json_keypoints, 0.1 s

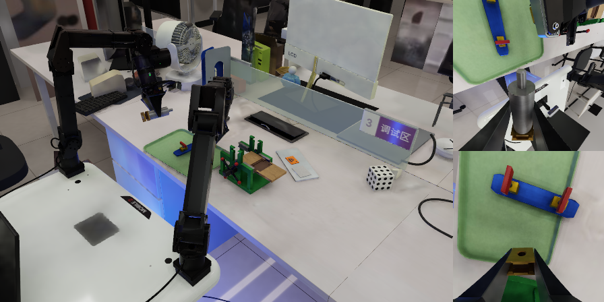R 381 11 58, -5 26 -96, 98 19 0, 32. L 265 148 178, -15 -47 -87, -21 -84 50, 30. Camera -377 -765 754, 61 57 -55, 68 -73 0
{"right": {"points": [387.1, -19.8, 173.5, 355.4, 6.4, 57.8, 406.5, 16.3, 57.7]}, "left": {"points": [282.7, 205.0, 282.2, 259.9, 127.1, 190.4, 270.5, 169.2, 165.6]}}

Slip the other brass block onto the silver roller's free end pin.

{"right": {"points": [387.2, -20.5, 175.3, 371.9, 9.6, 59.7, 391.6, 13.5, 59.9]}, "left": {"points": [282.9, 205.0, 282.0, 263.2, 139.6, 182.8, 267.5, 156.5, 172.9]}}
